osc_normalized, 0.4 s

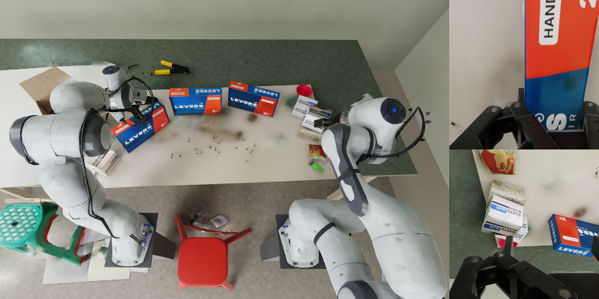R 344 -437 379, 46 2 -89, -2 100 1, 88. L 521 403 133, -3 -5 -100, 73 68 -6, 50. Camera -170 -18 1146, 46 -1 -89, 0 -100 2

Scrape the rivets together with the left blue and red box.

[0.000, 0.000, 0.000, 0.000, 0.000, 0.000, -1.00, -0.204, -0.188, 0.008, 0.161, -0.120, 0.367, 0.79]
